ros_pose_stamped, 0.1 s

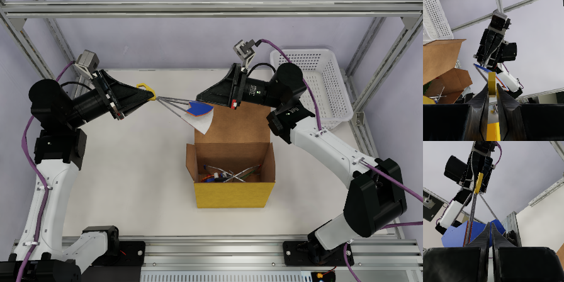R 285 29 407, 12 98 17, 64 5 -76, 0. L 265 150 437, 55 -84 5, -29 -13 95, 8. Camera -167 1 954, 51 1 -86, 0 -100 -1
right_pose: {position: {x: 0.2849, y: 0.0288, z: 0.4067}, orientation: {x: -0.620, y: -0.178, z: -0.301, w: 0.703}}
right_gripper: {position: 0.0000}
left_pose: {position: {x: 0.2654, y: 0.1499, z: 0.4374}, orientation: {x: 0.682, y: 0.091, z: 0.314, w: 0.655}}
left_gripper: {position: 0.0079}

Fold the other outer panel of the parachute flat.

right_pose: {position: {x: 0.2693, y: 0.0365, z: 0.3894}, orientation: {x: -0.613, y: -0.190, z: -0.306, w: 0.703}}
left_pose: {position: {x: 0.2657, y: 0.1498, z: 0.4372}, orientation: {x: 0.682, y: 0.091, z: 0.314, w: 0.654}}
left_gripper: {position: 0.0000}
